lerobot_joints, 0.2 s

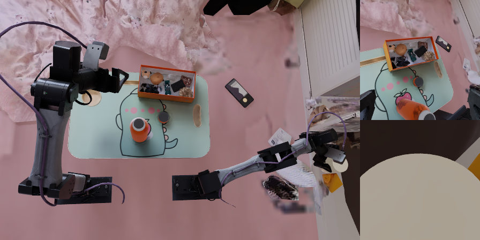R joints -72 180 147 2 54 26, 80 -910 -30, -61 -73 -31, -77 64 0, 78. L joints -10 89 112 -74 29 -7, 334 89 389, 45 -58 -68, -35 -82 46, 88. Camera 8 -3 1164, 23 -13 -96, -3 -99 13
{"right_j1.pos": -72.2, "right_j2.pos": 180.1, "right_j3.pos": 147.4, "right_j4.pos": 1.7, "right_j5.pos": 53.8, "right_j6.pos": 25.9, "right_grip.pos": 87, "left_j1.pos": -9.8, "left_j2.pos": 88.6, "left_j3.pos": 111.6, "left_j4.pos": -74.3, "left_j5.pos": 29.5, "left_j6.pos": -7.5, "left_grip.pos": 99}

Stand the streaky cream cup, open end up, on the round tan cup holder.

{"right_j1.pos": -71.5, "right_j2.pos": 176.1, "right_j3.pos": 140.9, "right_j4.pos": 6.3, "right_j5.pos": 54.3, "right_j6.pos": 26.7, "right_grip.pos": 41, "left_j1.pos": -9.8, "left_j2.pos": 88.6, "left_j3.pos": 111.6, "left_j4.pos": -74.3, "left_j5.pos": 29.5, "left_j6.pos": -7.5, "left_grip.pos": 100}
